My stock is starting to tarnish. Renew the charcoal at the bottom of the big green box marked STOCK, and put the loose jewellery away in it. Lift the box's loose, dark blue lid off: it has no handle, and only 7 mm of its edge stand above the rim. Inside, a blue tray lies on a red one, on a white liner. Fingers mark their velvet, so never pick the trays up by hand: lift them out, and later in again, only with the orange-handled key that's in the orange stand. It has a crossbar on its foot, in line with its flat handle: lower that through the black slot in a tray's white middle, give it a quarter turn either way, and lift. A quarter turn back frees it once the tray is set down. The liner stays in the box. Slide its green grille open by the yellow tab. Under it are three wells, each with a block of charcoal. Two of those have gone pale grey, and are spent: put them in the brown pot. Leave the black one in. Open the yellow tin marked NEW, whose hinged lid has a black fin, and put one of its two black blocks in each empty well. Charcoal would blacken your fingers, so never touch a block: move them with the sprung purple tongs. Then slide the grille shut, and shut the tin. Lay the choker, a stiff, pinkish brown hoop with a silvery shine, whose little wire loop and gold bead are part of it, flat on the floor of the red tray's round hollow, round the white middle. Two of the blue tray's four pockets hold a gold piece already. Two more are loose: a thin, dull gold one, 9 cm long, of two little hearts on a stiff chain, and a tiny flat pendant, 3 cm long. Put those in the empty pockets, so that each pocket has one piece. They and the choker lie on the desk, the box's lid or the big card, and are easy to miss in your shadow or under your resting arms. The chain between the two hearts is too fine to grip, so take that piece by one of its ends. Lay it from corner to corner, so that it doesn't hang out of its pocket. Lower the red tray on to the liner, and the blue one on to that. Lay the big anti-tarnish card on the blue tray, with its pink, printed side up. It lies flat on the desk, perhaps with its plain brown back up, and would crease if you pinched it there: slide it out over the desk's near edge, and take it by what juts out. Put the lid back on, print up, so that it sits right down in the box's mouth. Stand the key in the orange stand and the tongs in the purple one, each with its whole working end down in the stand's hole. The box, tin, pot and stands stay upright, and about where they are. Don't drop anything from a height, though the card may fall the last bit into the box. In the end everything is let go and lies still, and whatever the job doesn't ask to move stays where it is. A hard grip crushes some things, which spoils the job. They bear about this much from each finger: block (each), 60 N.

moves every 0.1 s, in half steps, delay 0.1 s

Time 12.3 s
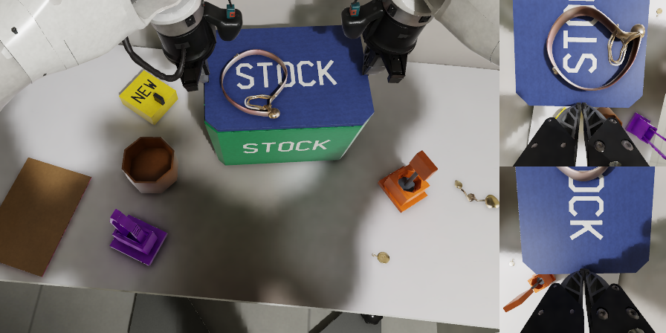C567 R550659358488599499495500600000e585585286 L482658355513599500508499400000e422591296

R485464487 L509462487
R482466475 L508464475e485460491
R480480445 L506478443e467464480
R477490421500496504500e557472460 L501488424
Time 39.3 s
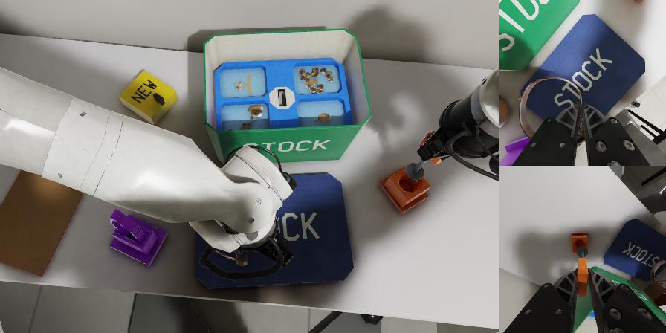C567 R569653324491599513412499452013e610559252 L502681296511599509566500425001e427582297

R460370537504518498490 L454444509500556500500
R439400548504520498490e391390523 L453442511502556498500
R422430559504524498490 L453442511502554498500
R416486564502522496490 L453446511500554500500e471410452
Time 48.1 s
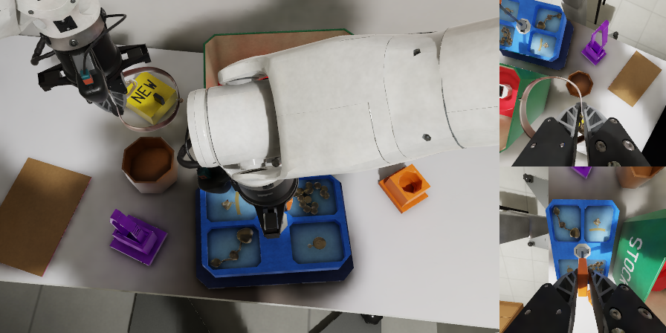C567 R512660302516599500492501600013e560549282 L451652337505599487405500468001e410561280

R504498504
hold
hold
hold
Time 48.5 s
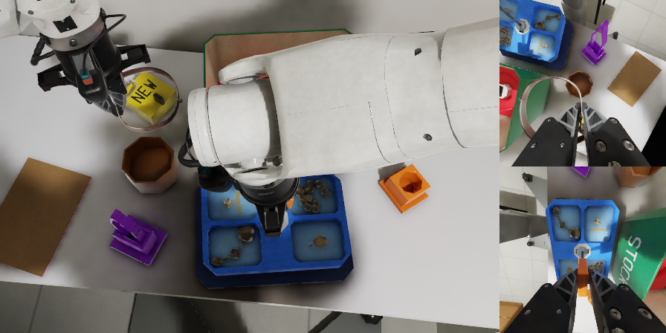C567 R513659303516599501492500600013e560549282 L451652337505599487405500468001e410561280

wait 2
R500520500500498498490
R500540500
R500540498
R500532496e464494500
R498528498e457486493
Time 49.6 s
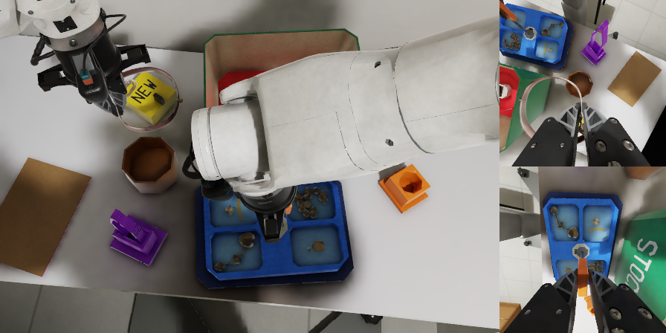C567 R513669303517599502491500600013e553551283 L451652337505599487405500468001e410561280

R500504498
R500504496
R500504496
R500504496
R500504496
R498504496500482500490
R498504496500462500490
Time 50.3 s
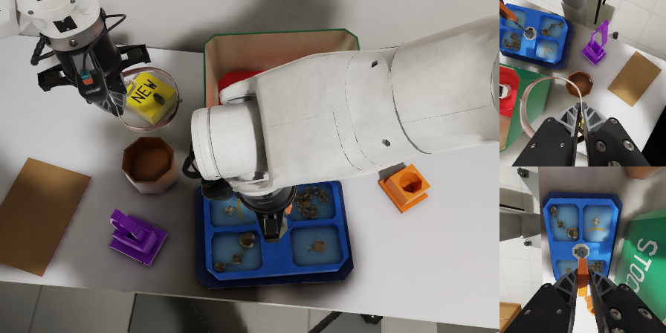C567 R513669303517599502489500599013e552550283 L451652337505599487405500468001e410561280

R498504498500446500490e475476484
R500502498500436498490e479476481
R502502498500434498490
R502502496498436498490
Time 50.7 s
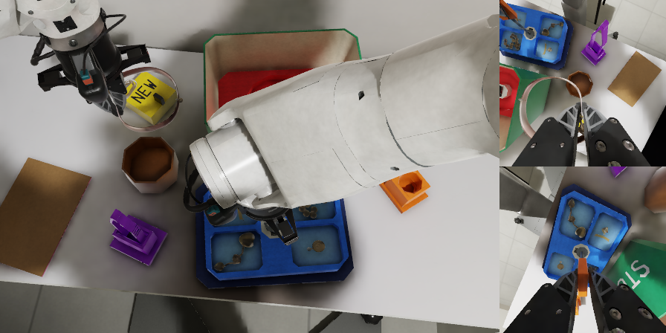C567 R512669303515598509450499587013e549546280 L451652337505599487405500468001e410561280

R502502494498436498490
R502502494498436500490e509490491
R502502494498436500490e516492495
R501502492498438500490
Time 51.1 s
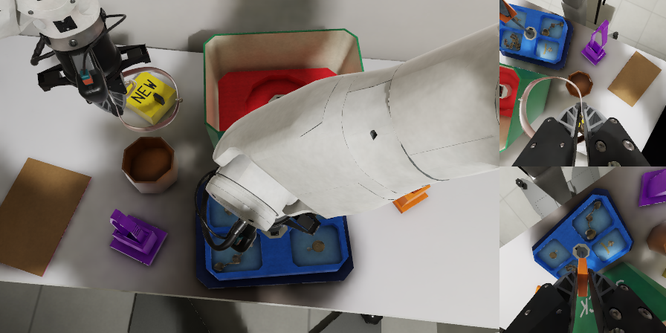C567 R511669304509598515415500552013e549542277 L451652337505599487405500468001e410561280

R502502494500436498490
R502502494500436498490
R502502494498446500490e520498499
R504502494498454500490e524502502
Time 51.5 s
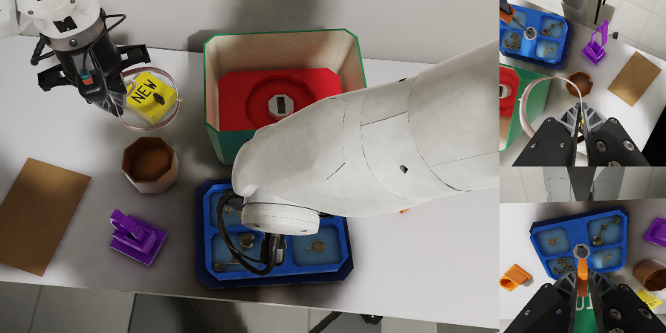C567 R511669303501598518400500507013e550540275 L451652337505599487405500468001e410561280

R502504496498476500490
R502504494
R502502496
hold
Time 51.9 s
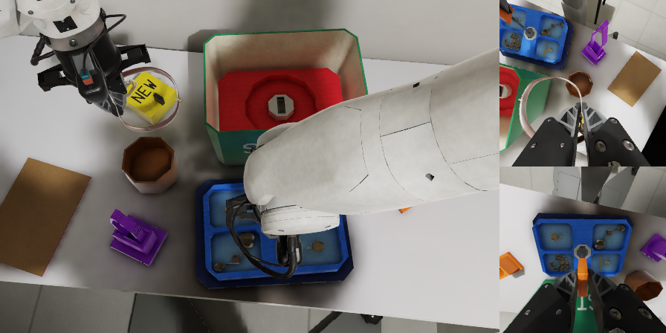C567 R511669303499598518400500492013e553540275 L451652337505599487405500468001e410561280

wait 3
R502500494502494500490
R503500492506486500490
R503498488512490501490
R505498486514498501490
R503498484514500501490
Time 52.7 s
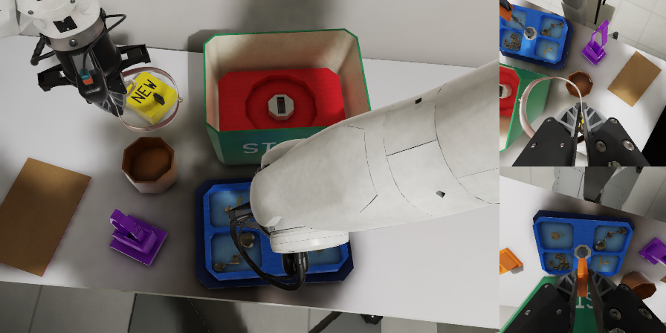C567 R512669301497597523401500486013e552539274 L451652337505599487405500468001e410561280

R503498484516500503490
R500500494510504501490
R496500504502508500490
R495500512500510500490
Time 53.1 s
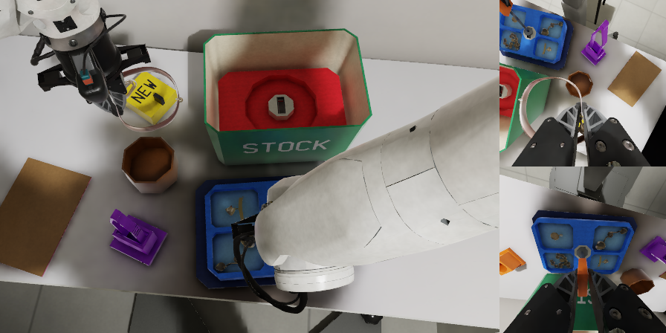C567 R512668300497595532401500489013e551538273 L451652337505599487405500468001e410561280

R493498514500510500490
R495494510
R494490506e512500501
R496486504e514498497
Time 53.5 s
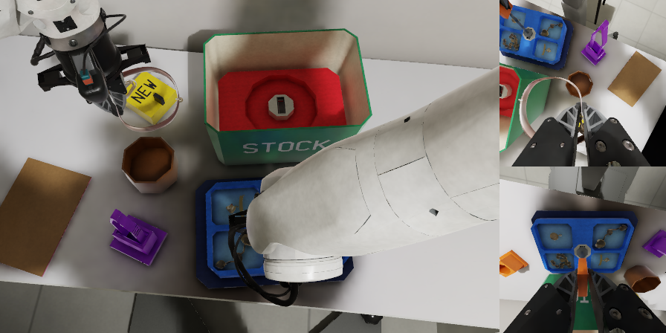C567 R512668301499595531400501494013e551539273 L451652337505599487405500468001e410561280

R494488502
R496492502
R496496502
R496496502
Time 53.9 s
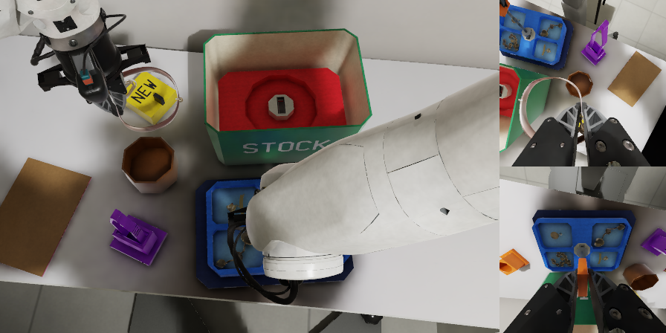C567 R512666301499595531400501494013e553537272 L451652337505599487405500468001e411561281

R498498500
R496498502
R498498502
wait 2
R500480502 L537500510
R502460502 L575500519
R533448516498498500490 L602500527
R564446530494498500490 L608502531
R589444542494502500490 L612502531
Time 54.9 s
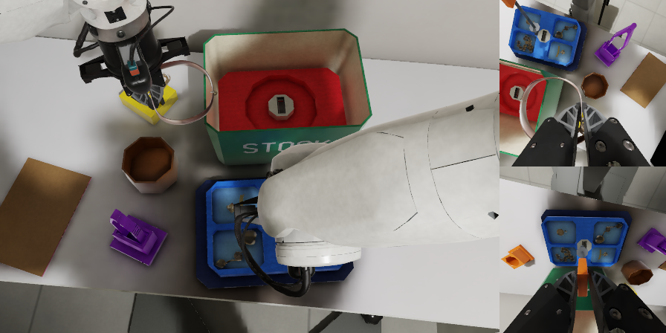C567 R516658303498596529400500492013e560534267 L467652341505599487405500469001e421560288

R595444544494504498490e599492449 L610500531e579526543
R599442548494504498490e599504451 L610500533e583534541
R595444546492502501490 L612502533
R597444548494504500490 L602518531
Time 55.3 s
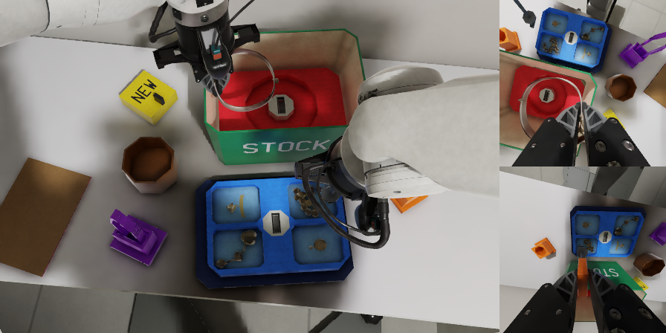C567 R535647311499597522400501492013e579532256 L491652347504599487405500469001e439565296

R597444548494504500490 L592534530
R589448542494502500490 L553562519
R579454539496502500490e545522481 L521582509
R544474523e530516492 L498584504
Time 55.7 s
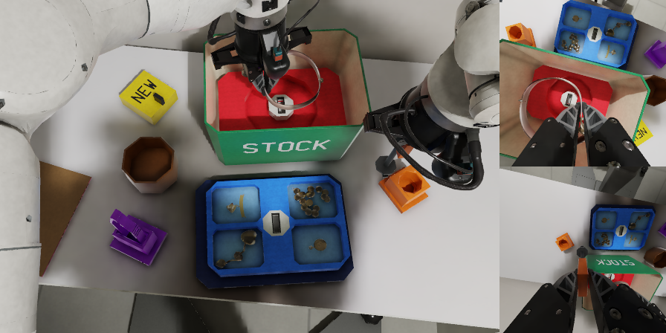C567 R554636319499599517400500492013e589533249 L507662351505599487405501469001e455573301

R513492509 L500576500
L498542502
L498514500
hold
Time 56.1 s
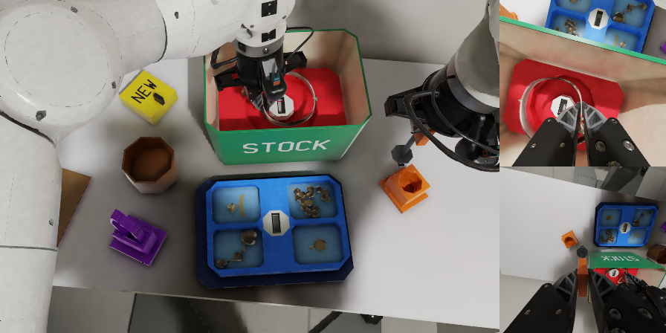C567 R558634321499599517400500493013e592535248 L507674351505599486405500468001e457581302

hold
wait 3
L500516502500506502500
L500534506500512502500
L500538502500508500500
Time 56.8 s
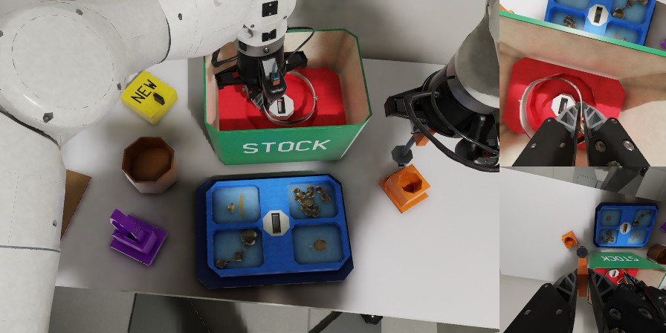C567 R558634321499599517400500493013e592535248 L508677352504599487404500473001e458582302

L496532502
L498528500
L498530498
L498518498498500502514
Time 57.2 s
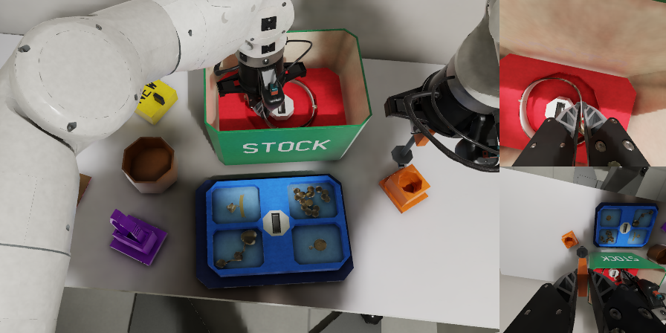C567 R558634321499599517400500493013e592535248 L508682352504599487404501474001e460586302

L496506500498500502509
hold
hold
hold
